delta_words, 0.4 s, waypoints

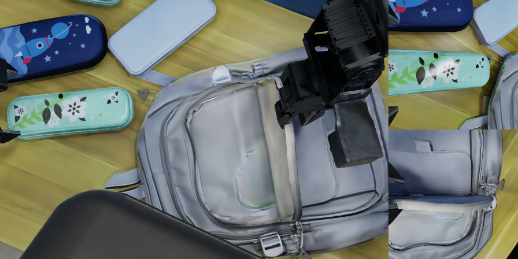R 150 744 142, -13 96 -23, -98 -16 -14, 25. L -302 838 179, 47 88 5, 10 0 -100, 97. Camera 914, 0 99 16, 100 0 0

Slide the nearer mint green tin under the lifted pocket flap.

R right 3 down 1 away 4 tipnear 3 tipleft 4 close 25 L right 0 close 1
